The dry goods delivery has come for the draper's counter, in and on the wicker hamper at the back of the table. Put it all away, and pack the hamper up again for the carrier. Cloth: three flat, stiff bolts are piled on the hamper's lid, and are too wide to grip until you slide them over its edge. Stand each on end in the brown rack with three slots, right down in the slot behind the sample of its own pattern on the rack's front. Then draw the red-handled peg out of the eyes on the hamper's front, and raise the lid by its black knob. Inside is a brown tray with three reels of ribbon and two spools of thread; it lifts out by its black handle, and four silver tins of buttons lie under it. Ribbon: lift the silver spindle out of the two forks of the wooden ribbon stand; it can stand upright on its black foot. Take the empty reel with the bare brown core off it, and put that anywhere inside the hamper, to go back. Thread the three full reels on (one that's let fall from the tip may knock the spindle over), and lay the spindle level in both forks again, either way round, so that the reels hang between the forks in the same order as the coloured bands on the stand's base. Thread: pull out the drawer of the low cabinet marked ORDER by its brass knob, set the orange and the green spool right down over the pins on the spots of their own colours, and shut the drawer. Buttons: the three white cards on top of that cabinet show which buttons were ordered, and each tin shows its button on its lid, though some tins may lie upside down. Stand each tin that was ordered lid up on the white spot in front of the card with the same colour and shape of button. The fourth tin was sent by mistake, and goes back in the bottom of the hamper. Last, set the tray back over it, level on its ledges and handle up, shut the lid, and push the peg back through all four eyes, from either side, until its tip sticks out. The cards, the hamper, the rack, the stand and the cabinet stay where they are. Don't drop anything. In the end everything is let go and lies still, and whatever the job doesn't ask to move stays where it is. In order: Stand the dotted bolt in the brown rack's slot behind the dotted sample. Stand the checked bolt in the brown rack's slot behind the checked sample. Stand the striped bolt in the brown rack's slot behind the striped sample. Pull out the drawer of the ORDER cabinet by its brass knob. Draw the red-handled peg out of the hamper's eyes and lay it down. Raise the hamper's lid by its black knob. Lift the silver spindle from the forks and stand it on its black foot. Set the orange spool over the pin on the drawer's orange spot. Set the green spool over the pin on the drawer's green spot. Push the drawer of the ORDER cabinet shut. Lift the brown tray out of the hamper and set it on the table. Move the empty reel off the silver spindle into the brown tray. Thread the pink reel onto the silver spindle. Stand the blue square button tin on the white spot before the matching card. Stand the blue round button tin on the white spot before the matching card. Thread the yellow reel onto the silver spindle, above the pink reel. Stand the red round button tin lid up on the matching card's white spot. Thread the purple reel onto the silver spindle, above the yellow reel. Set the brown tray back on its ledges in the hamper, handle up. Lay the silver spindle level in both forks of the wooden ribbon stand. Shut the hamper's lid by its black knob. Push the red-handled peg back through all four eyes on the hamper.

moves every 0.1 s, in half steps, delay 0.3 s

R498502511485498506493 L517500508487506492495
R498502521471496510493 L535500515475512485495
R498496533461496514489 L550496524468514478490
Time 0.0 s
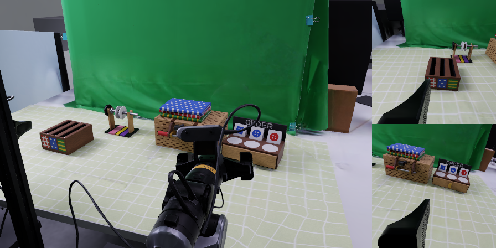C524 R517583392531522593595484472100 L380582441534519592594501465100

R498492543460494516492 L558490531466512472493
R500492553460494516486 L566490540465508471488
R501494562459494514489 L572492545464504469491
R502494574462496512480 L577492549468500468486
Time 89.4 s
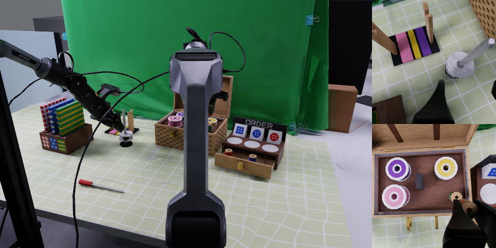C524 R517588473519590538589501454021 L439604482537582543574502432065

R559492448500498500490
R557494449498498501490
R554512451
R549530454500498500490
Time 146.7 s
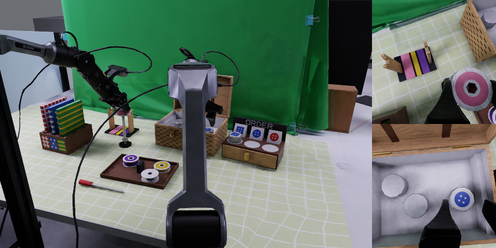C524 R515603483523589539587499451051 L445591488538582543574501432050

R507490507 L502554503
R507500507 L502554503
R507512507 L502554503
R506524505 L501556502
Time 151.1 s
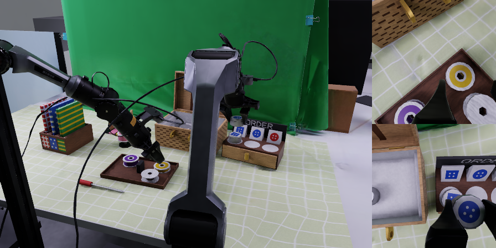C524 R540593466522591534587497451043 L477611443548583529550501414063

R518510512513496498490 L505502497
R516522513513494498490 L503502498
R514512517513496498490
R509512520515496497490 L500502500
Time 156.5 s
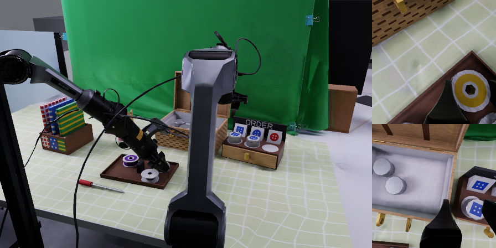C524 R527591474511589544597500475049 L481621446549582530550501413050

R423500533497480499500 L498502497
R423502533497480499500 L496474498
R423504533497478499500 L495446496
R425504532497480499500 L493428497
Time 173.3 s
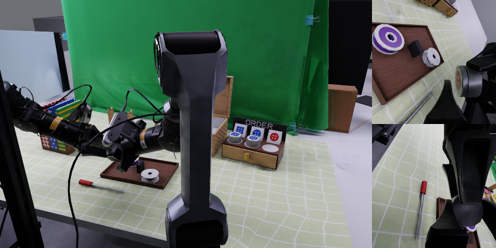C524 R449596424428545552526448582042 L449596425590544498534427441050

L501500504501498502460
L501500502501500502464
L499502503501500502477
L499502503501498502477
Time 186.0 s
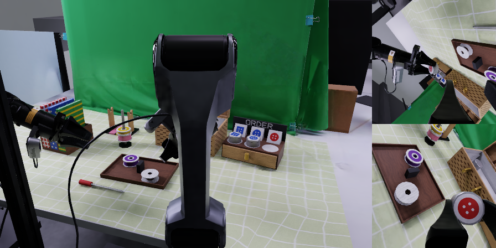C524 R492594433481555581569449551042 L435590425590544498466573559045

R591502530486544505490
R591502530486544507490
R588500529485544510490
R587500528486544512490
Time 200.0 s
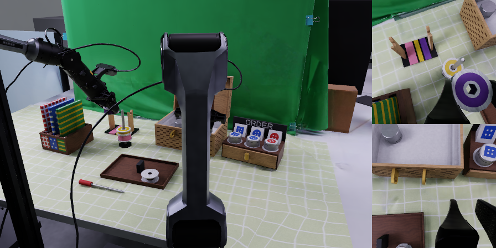C524 R512595449521586547592499461030 L438587480537582543574502433050

L504494499
L504494499
L502494499
hold
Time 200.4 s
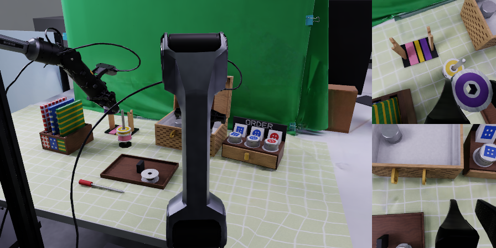C524 R512595449521586547592499461030 L438587481537582543574502433050

hold
hold
hold
R469500494499498503500 L506498508
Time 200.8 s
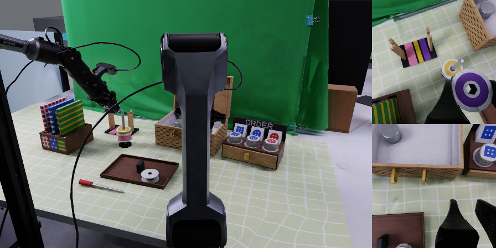C524 R512595449521586547592499461030 L438586480538582543574501432050

R440502490 L513498515
R425500486501496502500 L516500520
R415500486 L516504520
R415498486502494499500 L516504520
R420498487 L516504520
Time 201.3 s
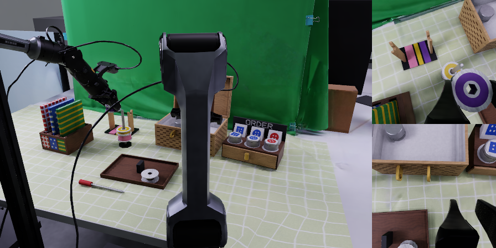C524 R507595448520586547592500461030 L440585482538582543574501433050

R418498486502494499500 L516504520
R415500486 L516504520
R417500489 L515504519
R417500489502496499500 L511504512
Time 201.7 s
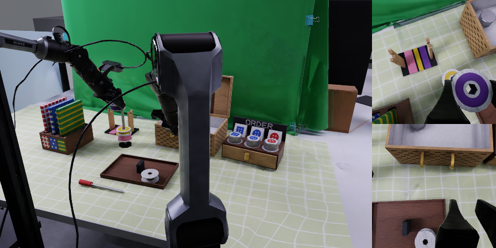C524 R494595446518586548593500464030 L442585485538582543574501433050

R414500491 L506504505
R417500492502494499500
R422518493
R427536492502494499500
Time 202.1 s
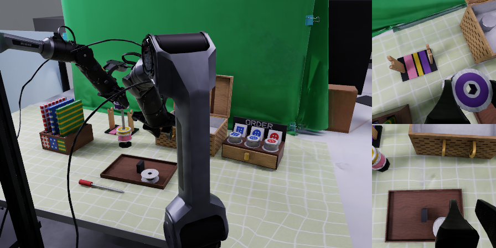C524 R481595443518585549594500466030 L445586488538582543574501433050

R433544495
R449554496
R464558498
R474556498
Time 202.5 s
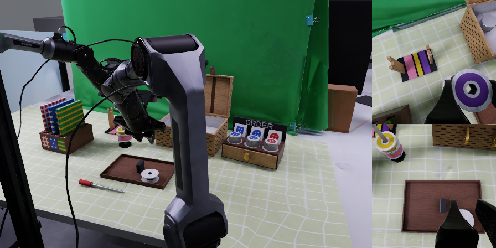C524 R469598442517585550595500468030 L445586488538582543574501433050

R478550500
R480542499
R483532500
R486520500 L498506501
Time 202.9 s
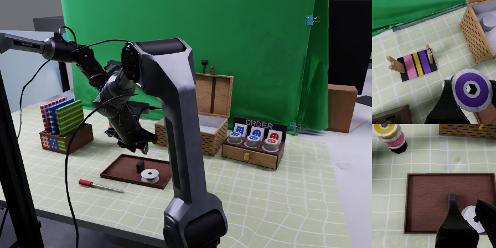C524 R465606441518585550595500467030 L445586488538582543574501433050

R487512499 L499512503503500501490
R489508498 L501512502
R489508498 L501516502
R489508498 L499518503
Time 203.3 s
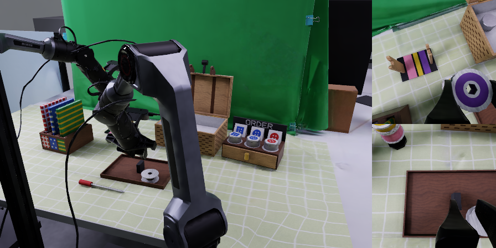C524 R464610441518584551594500467030 L445586488538582543574501433050

R493504497 L498520504
R499500498 L499520503
L498514501
L499508503
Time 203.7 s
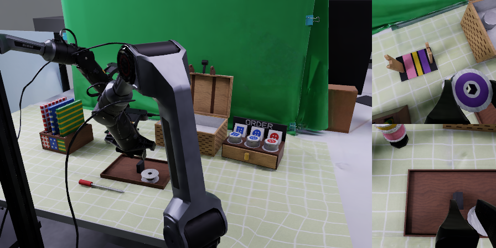C524 R463610441517584551595500468030 L445588488538582543574501432049

L498504504
L498504504
L498504504
L499504503
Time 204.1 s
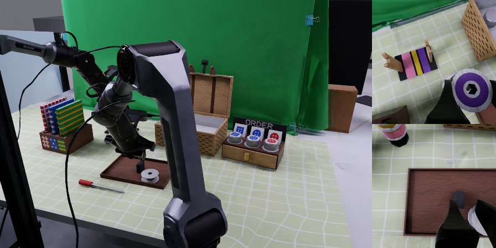C524 R463611441517585551595500469030 L445590488538582543574501433049

hold
hold
hold
hold
hold
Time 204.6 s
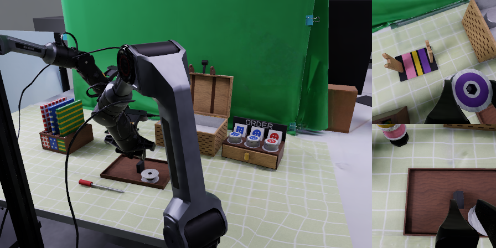C524 R463611441517585551595500469030 L445590488538582543574501433049

R503514505500502500494
R510528510500502500494
R509540513500502500494
R511550516
R511550516
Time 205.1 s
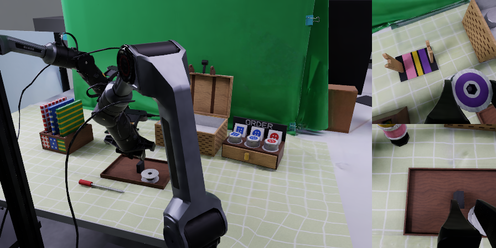C524 R463611441516584551595500470026 L445590489538582544574501433049

R510550515
R510536510
R509522506
R508512504 L498518501
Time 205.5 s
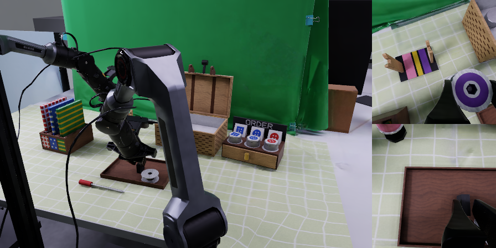C524 R463617443516584551595500470022 L445590489538582544574501433049

R508508502 L498538501
R508508502499502498478 L499552503
R508508502499502498478 L501558502
R506508501499502498489 L502556503
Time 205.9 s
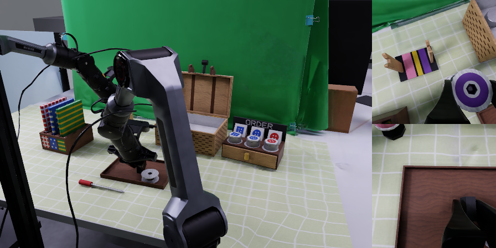C524 R463620444515584551595501470022 L445592488538582544574501433049

R506508501499502498489 L502554503
R506506501499502498489 L502536503
R506506501 L499516503
R503478501 L499502503500500500515
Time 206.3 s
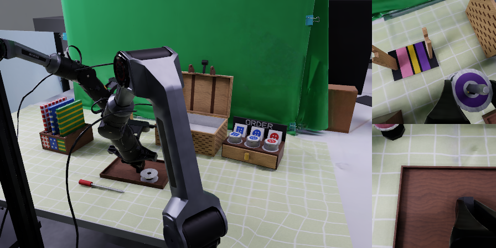C524 R463620444516584551595501470012 L445601488538582543574502432049

R502450499 L499498503500500500515
R508424504 L501496502500500500513
R511402512 L503496501
R510412515 L503496501
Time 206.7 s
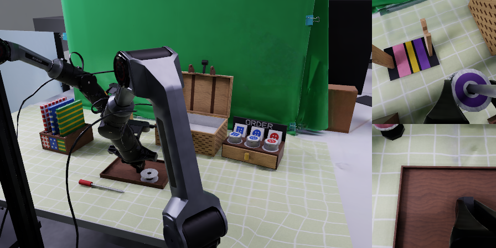C524 R463620444516585551595500470012 L445605488538582543574502432056

R514406520 L489468484
R518398522 L476442465499500498500
R526392531 L472432463506500491495
R530396537 L474438469514500485495
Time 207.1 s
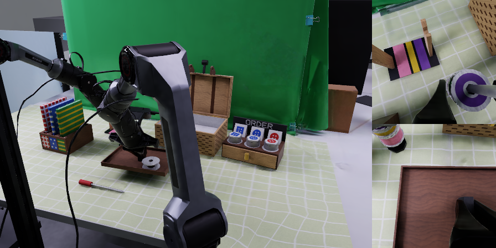C524 R465610445517585550595499469012 L444605488538582543574502433063

R526416531 L482458478514500485500
R534444539502502503490 L491470487518500480491
R542464551 L494476492521500478491
R545474559505502504490 L497480495521500478495
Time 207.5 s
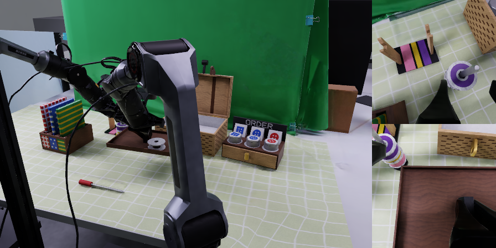C524 R470597451518585549595499469012 L440596484541579546574502433059

R547484562504502502490 L496480498523500477490
R545486566504502502490 L497480499524500479491
R541484567507502503490 L497480499524500479495
R545484569507502503490 L497482499524498479492
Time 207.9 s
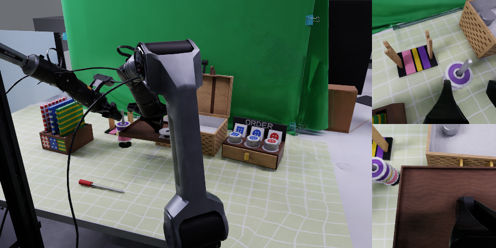C524 R478593458519586548594498466012 L439594482548569553574501432049

R549484568507502503490 L497486499526498477492
R547482565504502502490 L497486499524498479500
R543482563504502502490 L496486498524498479500
R539480556504502502490 L496486498521498481500
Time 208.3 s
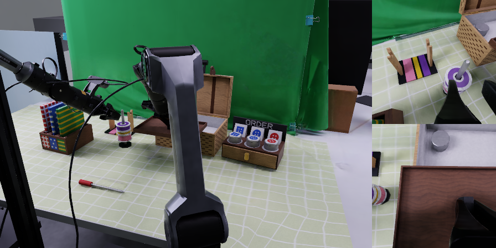C524 R488595467521586547593498462012 L439593482555557561574501432037

R534482549 L496492498518498483500
R528482541504502502490 L496496498515498487500
R515480529 L496500498510498490500
R507482524 L495502496509500492500
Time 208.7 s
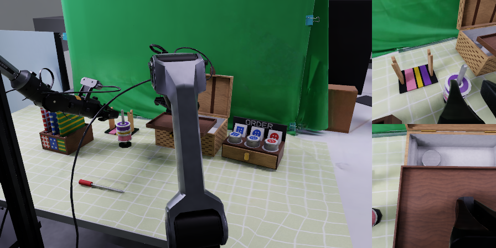C524 R496596477522586547592498460012 L439591482560543568574502433035

R503482525 L495502496509500492500
R503484525 L495502496509500492500
R501482523506498501490 L497500495509500492500
R502482520 L498500497509500492500
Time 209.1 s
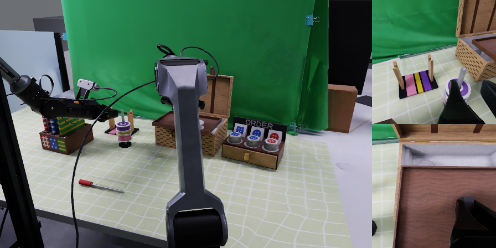C524 R500596482522586546591498459012 L438590482562534570574502433035

R499482520506498501490 L499502496508500494500
R499480520 L498502494508500494500
R500480517 L497502495507500495500
R498478511 L497502495
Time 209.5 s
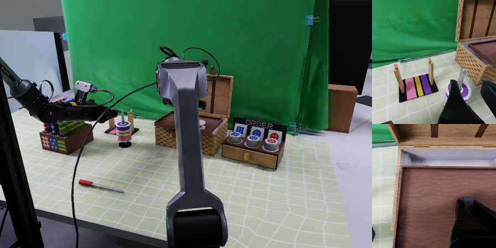C524 R501598485522586546591498459012 L438590482564528572575502433035

R496476508 L498504497
R495474506 L498506497
R495474506 L498506497
R492476506 L498506497
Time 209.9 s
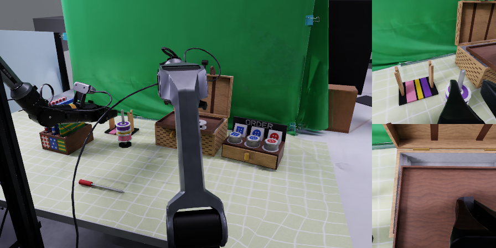C524 R502599487522586546591498459012 L438589481564524573575502434035

R493476505 L499504498
R493478505
R495484503
R497486502
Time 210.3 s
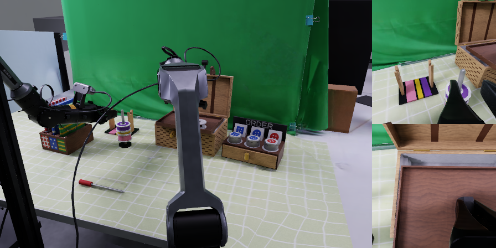C524 R502598487522586547591499459012 L438590481564524573575502434035

R497490499
R497492499
R497496499
hold
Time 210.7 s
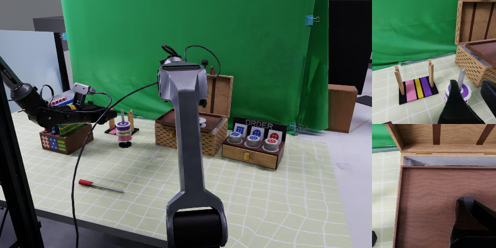C524 R502597488522585548591500459012 L438590481564524573575502433035

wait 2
R503502512 L512504511498500501492
R509504523 L525508522498500501493
R513508533 L533510531500500500491
R518518534499500498490 L537510533500502500494
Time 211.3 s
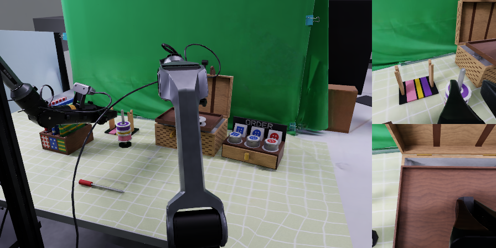C524 R501595488522585548591500459012 L438590481564524573575502433033

R519520521 L539510532
R514518510 L540508533
R509514503 L529504521
R508512502 L517502510
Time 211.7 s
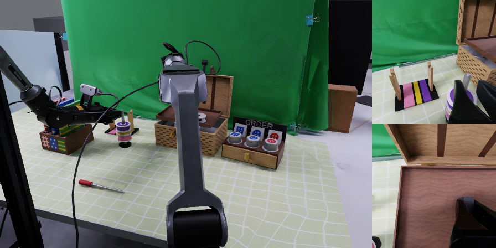C524 R502595493521584550592501460012 L442592486564524573575503434023

R507512500 L508500502
R507512500 L507498500
R507520503 L506498501
R505526504502500499490 L504498502497500499500
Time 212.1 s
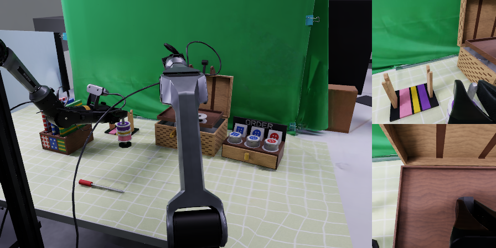C524 R503595493521584550592500460012 L445593489564524573575503433023

R503528505 L503498501499500498477
R501528504 L502498499500500500477
R501526504 L500498500500500500490
R501526504 L500498500500500500492
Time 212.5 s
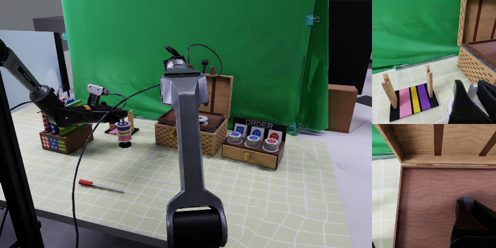C524 R503598493522585549592500460012 L445593490564524573575503433017

R502520503 L500498500499500498492
R502512503 L501498502500500500492
R501506502 L499470503501498502492
R501504502 L499442503504498502492
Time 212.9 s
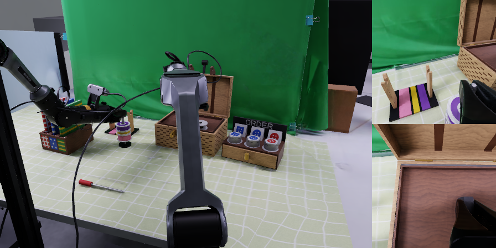C524 R503602493521584549592500460012 L446593490564524573575503433009

R501504502 L497432502507494517492
R500502500500500500490 L496424505514492527492
L498432504515494536492
L497444499513498540492
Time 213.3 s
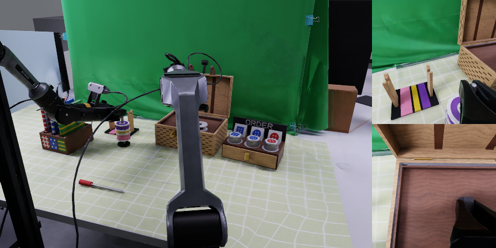C524 R503603493522584549592500460012 L445592489563528573575504434009

L493452505506506540492
L490454510503510539492
L502448506501522533492
L513444501503532529492
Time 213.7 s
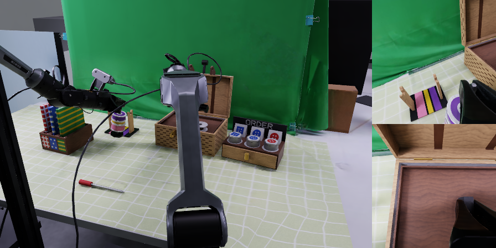C524 R503603493522584549592500460012 L445584490555536575573523435009

L510450500501532526492
L506460501502530528492
L500474500502524535492
L499484498504516538492
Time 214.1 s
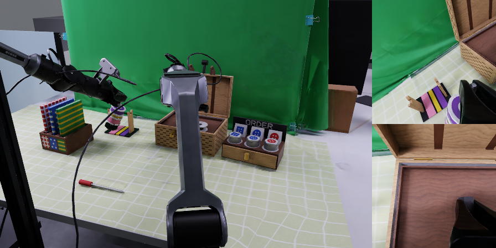C524 R503603493522584549592500460012 L447579490557548566557535426009

L496492505507508542492
L501500509511504544492
L501498519515500543492
L496492527518498544492
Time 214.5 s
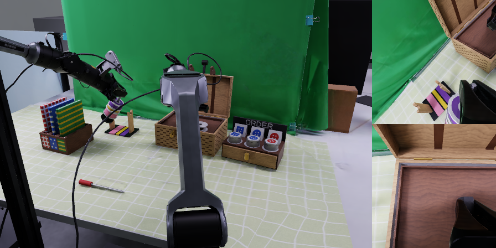C524 R503603493522584549592500460012 L448576490555559559539544419009

L495488535521498544492
L496488539521500544492
L499496542516504545492
L502504542513508544492
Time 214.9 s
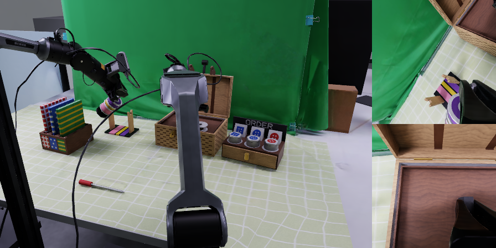C524 R503603493522584549592500460012 L448577492540567562525557422009

L504512541511510548492
L506518540511512548492
L505524543510512549492
L506530547510512549492
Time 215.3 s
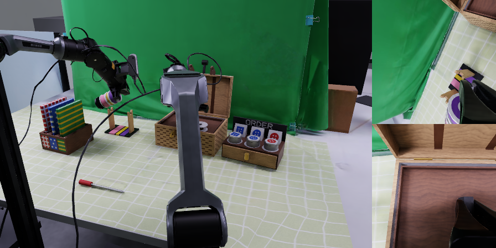C524 R503603493522584549592500460012 L448578499525571566509566426009

L505534545509510545492
L503530539510508539492
L502524530510508532492
L500510524509506523492
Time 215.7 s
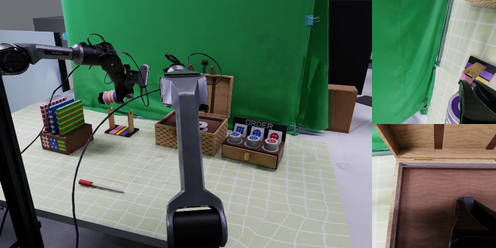C524 R503603493522584549592500460012 L450584506511573567487568428009

L499506516505504514492
L498504508506502508492
L497504507503502505492
L499506506
